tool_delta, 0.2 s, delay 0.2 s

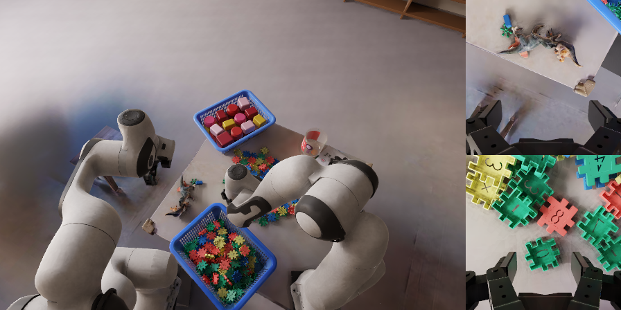R 29 1183 436, 0 100 -1, 86 -1 -50, 55. L -263 908 464, -2 100 2, -8 2 -100, 85. Camera 1217, 1 86 51, 100 -1 0

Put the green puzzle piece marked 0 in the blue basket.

R504495507501500501501
